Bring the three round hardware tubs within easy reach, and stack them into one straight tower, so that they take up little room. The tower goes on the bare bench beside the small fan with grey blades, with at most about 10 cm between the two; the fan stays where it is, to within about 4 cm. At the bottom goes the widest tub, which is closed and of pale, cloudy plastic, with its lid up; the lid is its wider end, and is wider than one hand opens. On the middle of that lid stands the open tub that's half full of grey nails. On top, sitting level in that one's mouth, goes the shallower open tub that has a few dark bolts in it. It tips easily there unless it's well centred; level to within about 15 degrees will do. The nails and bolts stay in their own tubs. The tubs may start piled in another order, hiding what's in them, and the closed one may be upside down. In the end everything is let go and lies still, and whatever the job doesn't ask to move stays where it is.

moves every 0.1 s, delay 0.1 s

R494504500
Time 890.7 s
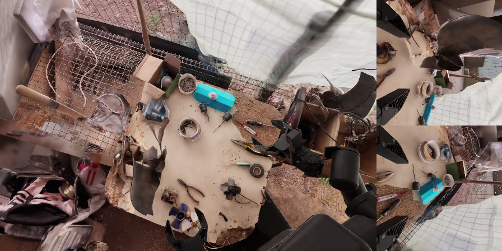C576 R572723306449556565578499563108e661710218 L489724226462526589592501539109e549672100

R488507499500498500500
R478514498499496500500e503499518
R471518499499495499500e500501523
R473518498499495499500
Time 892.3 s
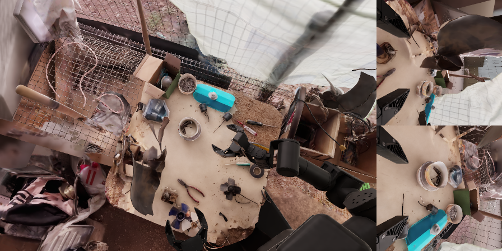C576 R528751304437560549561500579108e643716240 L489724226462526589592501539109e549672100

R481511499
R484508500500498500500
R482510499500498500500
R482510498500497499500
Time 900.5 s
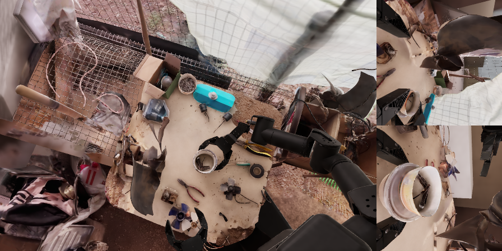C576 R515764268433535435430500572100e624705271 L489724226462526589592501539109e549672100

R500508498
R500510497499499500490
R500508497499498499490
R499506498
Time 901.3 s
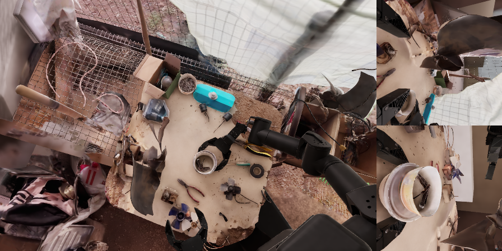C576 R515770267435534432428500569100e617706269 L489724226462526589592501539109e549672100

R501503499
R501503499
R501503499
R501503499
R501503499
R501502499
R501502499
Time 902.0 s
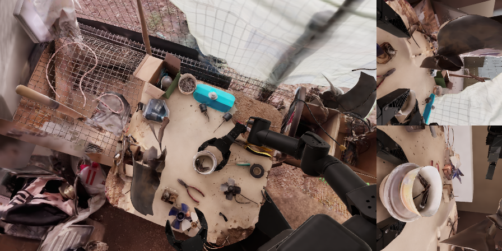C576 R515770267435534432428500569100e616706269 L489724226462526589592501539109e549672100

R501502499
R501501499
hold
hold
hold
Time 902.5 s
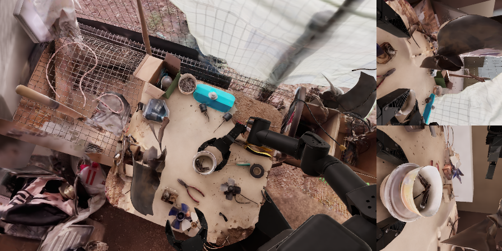C576 R515770267435534432428500569099e616706269 L489724226462526589592501539109e549672100

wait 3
R501501500500500500514
R501501500500500500509
R501501500500500500507
R499499502
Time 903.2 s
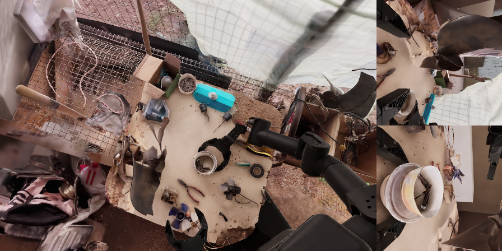C576 R515771267435534432428501569105e616706269 L489724226462526589592501539109e549672100

R499498502
R498498501
R498498501
R498498501
R498499501
hold
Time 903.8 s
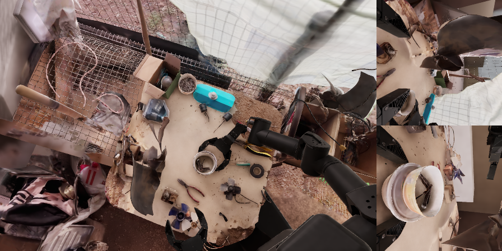C576 R515771267435534432428501570107e617706269 L489724226462526589592501539109e549672100

R502500502502500500500
R505500505503500498500
R509503508505500495500
R510504509507500493500
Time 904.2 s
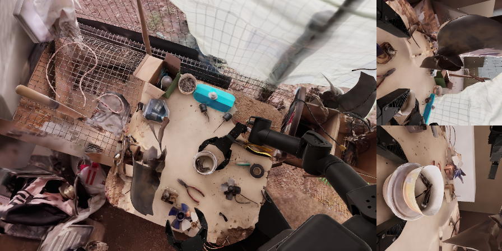C576 R516771269436539434428500570107e620705271 L489724226462526589592501539109e549672100

R513501512509499492500
R515500513510499491500
R517493517509500492500
R517489516507499494500
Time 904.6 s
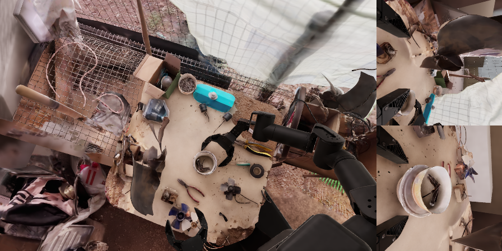C576 R522771274442555440428501570107e628700275 L489724226462526589592501539109e549672100

R512492512505499496500
R511489510503500497500
R514484512503500497500
R513482513502500498500
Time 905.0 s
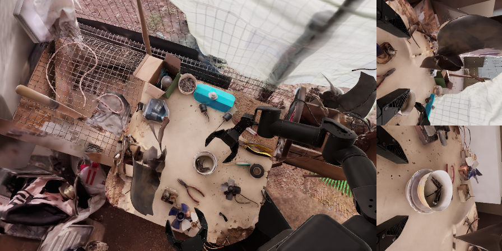C576 R526767278445560442428500569107e634696279 L489724226462526589592501539109e549672100

R508484510
R504492505
R502498503
hold
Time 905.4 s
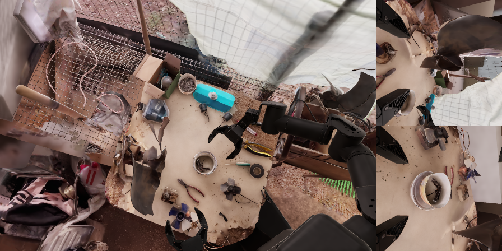C576 R529762282445562443428500569107e638693280 L489724226462526589592501539109e549672100

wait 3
R500499505500503500500
R498499510500506501500
R494498519500511501500
R492498526500516501500
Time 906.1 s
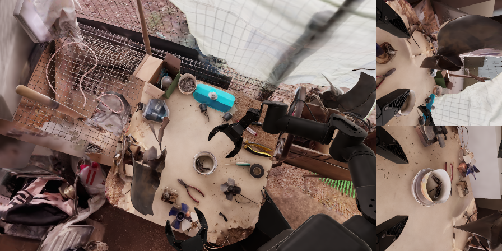C576 R527761286440561448435500576107e639693280 L489724226462526589592501539109e549672100

R491496530501518502500
R492496530500519501500
R491495530499519501500
R491493530500519502500
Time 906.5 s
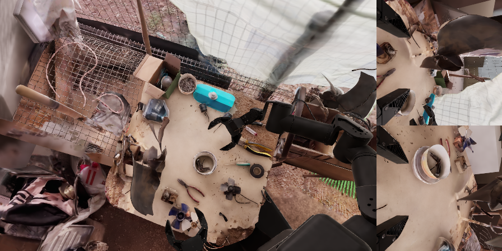C576 R524760298428560465455498589107e642692279 L489724226462526589592501539109e549672100

R491493531500519502500
R491493530500518502500
R490492530500519502500
R489491529500519502500
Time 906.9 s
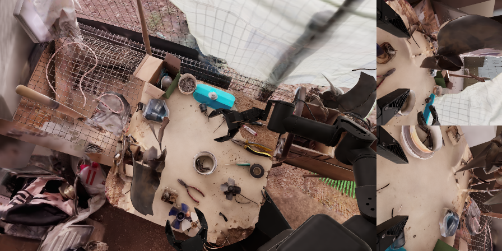C576 R520757312420558488483497598107e644693278 L489724226462526589592501539109e549672100

R488492528500518502500
R488492529499518502500
R488491529499519502500
R488491530500519502500e484515491
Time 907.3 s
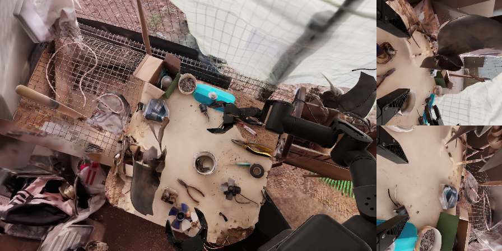C576 R516753328419557514515497599107e640697276 L489724226462526589592501539109e549672100

R488491528500518502500e481516490
R488492528499519503500
R488493530499519503500
R488495530500519502500
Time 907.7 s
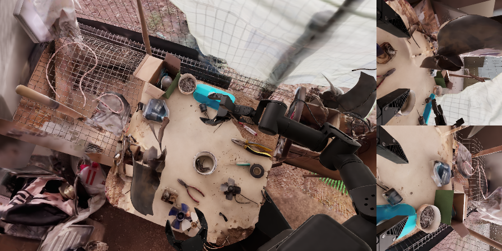C576 R512750339423555534539497592107e633701273 L489724226462526589592501539109e549672100

R489498529500518502500
R489501524499516502500
R492502517499511502500
R493501514500509502500
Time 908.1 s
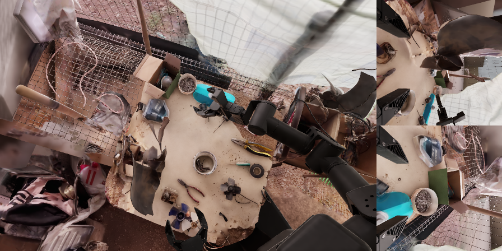C576 R509750351433553552560499580107e622704271 L489724226462526589592501539109e549672100

R496502515500509501500
R494502511500507501500
R495501510500506500500
R496501507500505500500
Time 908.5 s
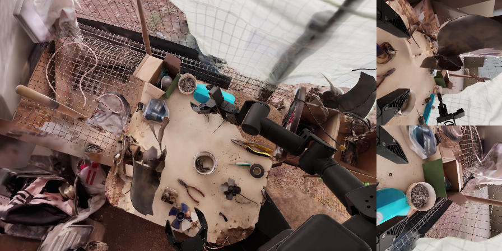C576 R507752357439552560570499572107e615705270 L489724226462526589592501539109e549672100

R496500505500504501500
R497501505500503501500
R498501506500504500500e495495505
R498500507500504500500e494494506
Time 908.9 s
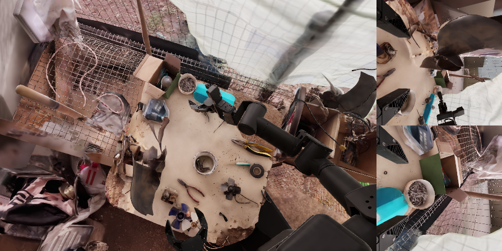C576 R506752359442552563574501567107e612705270 L489724226462526589592501539109e549672100

R498501505501502500500
R499501502
R497501498
R498501498
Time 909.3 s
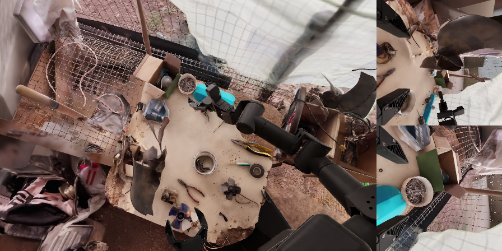C576 R506752361443551565575500566107e611704271 L489724226462526589592501539109e549672100

R499501498
R499500499
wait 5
R497504504
R494508508
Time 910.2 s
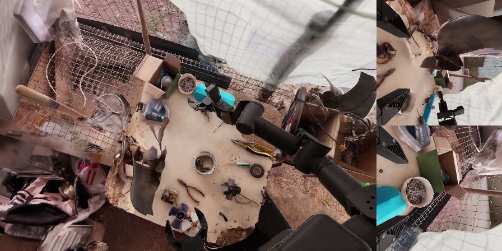C576 R506752361443551565575500566107e609703271 L489724226462526589592501539109e549672100

R489514513
R486518518
R487517517
R489513515
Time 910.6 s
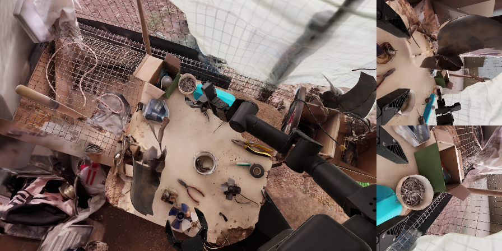C576 R501758366443551564575500566107e601700272 L489724226462526589592501539109e549672100

R491508512e473479507
R493505509e476480506
R496502508
R496502505
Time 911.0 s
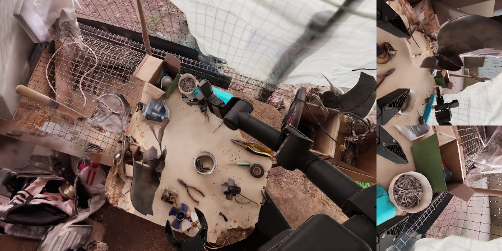C576 R498762371443551565575500566107e590693274 L489724226462526589592501539109e549672100

R498501502500500499472
R500500501500500499472
R500499501500500500477
R501500501499500500489
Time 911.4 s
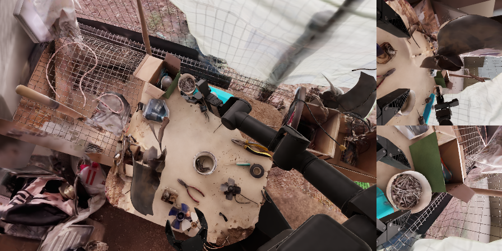C576 R497762371444552565575499566089e586690274 L489724226462526589592501539109e549672100

R501501501499500500491
R501501500500500501491
R501501500500501501491
R499500498
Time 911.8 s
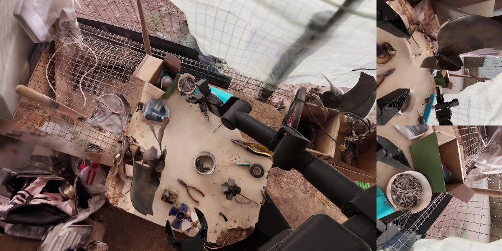C576 R497762371443551565575500566090e586690273 L489724226462526589592501539109e549672100

R498500496
R494499490
R491498486
R488498482
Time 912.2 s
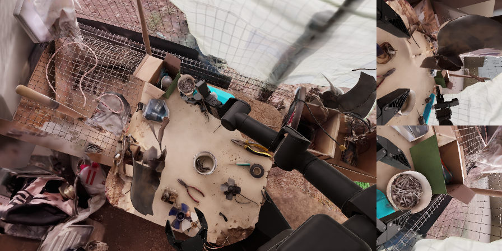C576 R496762368445552565576500565090e588692273 L489724226462526589592501539109e549672100

R489498482
R492498487
R494498490e507501503
R496498491e508500505
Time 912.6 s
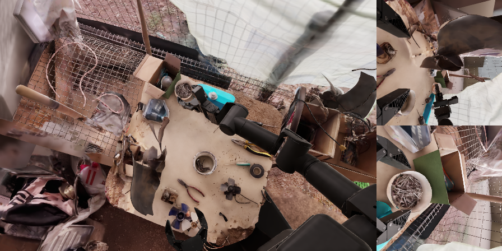C576 R493762363444552565577502564090e591695271 L489724226462526589592501539109e549672100

R496498491
R495498492
R496498493
R497498495
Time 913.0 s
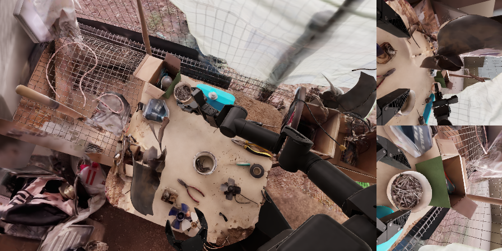C576 R492762359444552565576500565089e593696272 L489724226462526589592501539109e549672100

R497497495
R497497495
R496498495
R497498498
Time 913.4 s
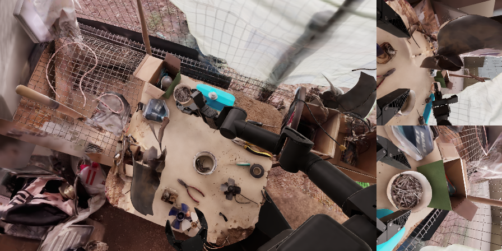C576 R491762358444552565576500565089e594697272 L489724226462526589592501539109e549672100

R497497499e501496504
R497497499e501496504
R499498500
R499498501
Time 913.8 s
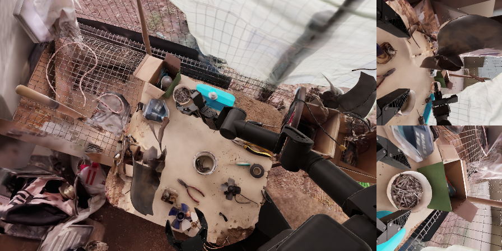C576 R491762357444552564576500565089e594696273 L489724226462526589592501539109e549672100

R499497501
R499498501
R499498501
R499498501
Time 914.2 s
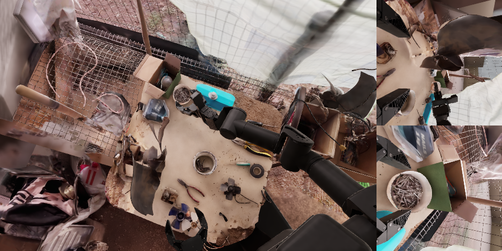C576 R491762357444552565576500565089e594696273 L489724226462526589592501539109e549672100

R499498501
R499498501
R499498501
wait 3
R499498496500499500490
R499499492
R500500484500497500490
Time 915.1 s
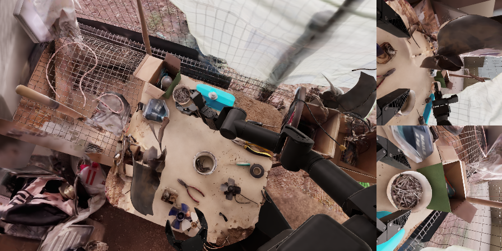C576 R490761356443552564575500566089e595696273 L489724226462526589592501539109e549672100

R501503478500496499490
R502503471500493499490
R503502466500490500490
R505503464500488500490
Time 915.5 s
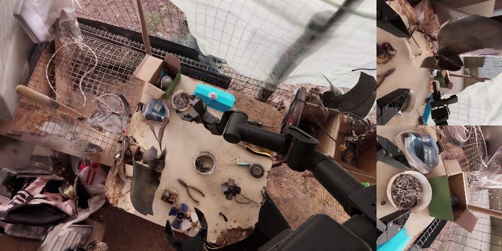C576 R490761345437551558568500573089e604700273 L489724226462526589592501539109e549672100

R507504463500487500490
R505503474500491500490
R506503475500491499490e520498505
R507502469500488499490e524497506
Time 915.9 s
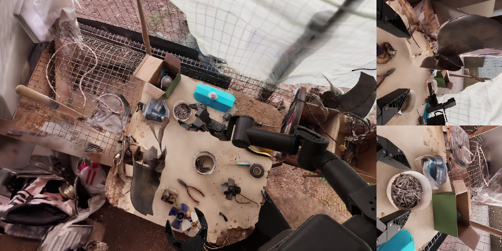C576 R492762332429552548556500583089e614701274 L489724226462526589592501539109e549672100

R505501477500491500490
R506501480500492500490
R507501478501491500490
R507502478501492500490
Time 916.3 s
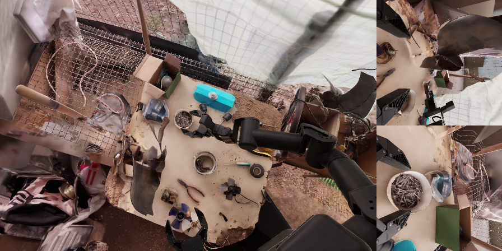C576 R494762322423552537543500590089e620701275 L489724226462526589592501539109e549672100

R504502486500495500490
R503501489500496500490
R504501489500497500490
R504501489500497500490
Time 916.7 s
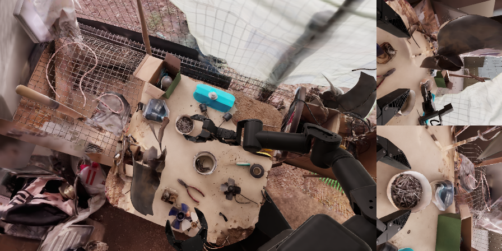C576 R495763317421552532538500593089e624700276 L489724226462526589592501539109e549672100

R503501491500497500490
R503501493
R503502494500498500490
R502502493
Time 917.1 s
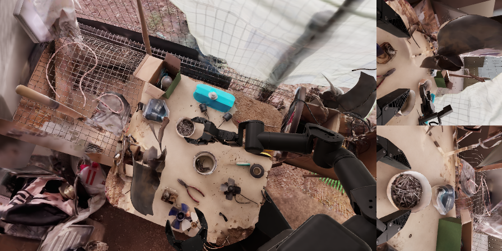C576 R495763314420552530534500594089e626700276 L489724226462526589592501539109e549672100

R503502493500498500490
R502503494
R502502498
R502502499
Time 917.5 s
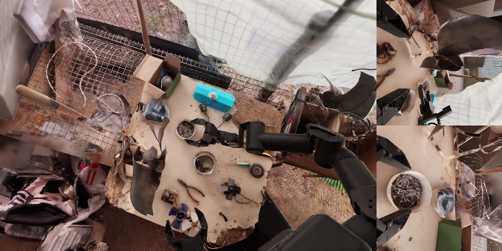C576 R496763312419551528532500595089e627700276 L489724226462526589592501539109e549672100

R502502499
R502502499
R502502499
R502502500
R502502500
R501502500
R501502500
R501502500
R501502500
R501502500
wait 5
R501501500500500499519
R501501500500500499519
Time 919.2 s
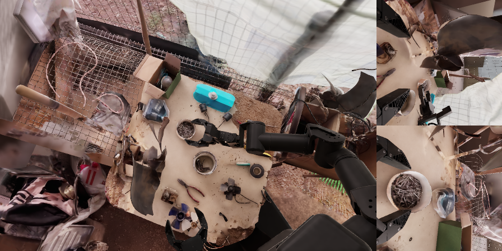C576 R496764311419552528532500595091e627700276 L489724226462526589592501539109e549672100

R500499500500500500515
R499499500500500500507
hold
hold
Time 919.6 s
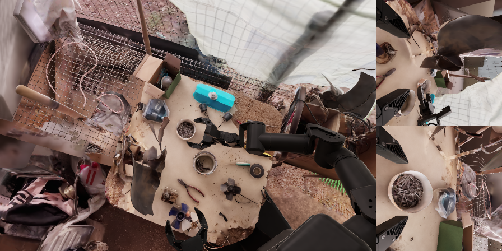C576 R496764311419552528532500595108e627700276 L489724226462526589592501539109e549672100

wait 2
R504497498
R508494497
R518488495
R526483493499500498500
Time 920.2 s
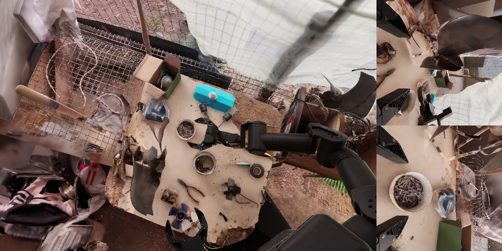C576 R499761310419552528532500595108e631698277 L489724226462526589592501539109e549672100

R531476492498500495500
R531470491498500492500
R523471494499500494500
R515476498500500497500
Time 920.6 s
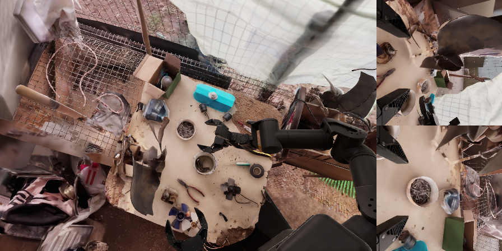C576 R511752305425561526532500595108e641693280 L489724226462526589592501539109e549672100

R509490500
R502495502
hold
hold
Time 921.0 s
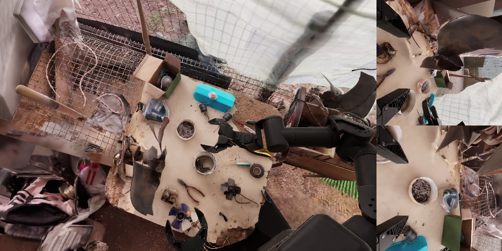C576 R513749305426562526532500595108e644690281 L489724226462526589592501539109e549672100

R502496498500497500500
R503493494500494501500
R506488489500489502500
R509486483499485502500
R511490483500483502500
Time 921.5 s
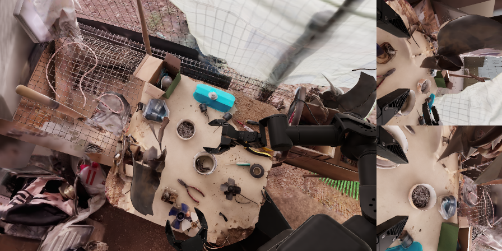C576 R515745300421560512517502599108e647686282 L489724226462526589592501539109e549672100

R511496482501482502500
R513502480500481502500
R512504479499481502500
R513506482500482502500
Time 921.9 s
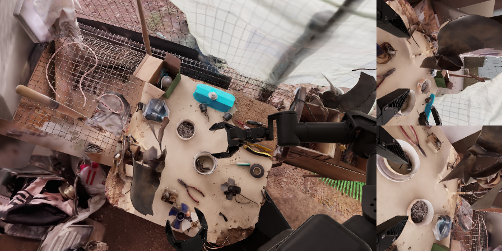C576 R519744291418557492492503600108e652682282 L489724226462526589592501539109e549672100

R512506481500482502500
R512506482499483501500
R510504485499485501500
R507503490500490501500
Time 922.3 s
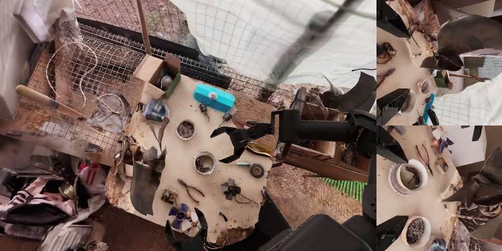C576 R523745283422554469466503594108e654681282 L489724226462526589592501539109e549672100

R505502491500492501500e500505497
R505500490500491501500e499505498
R503499492500493502500
R502499494500494501500
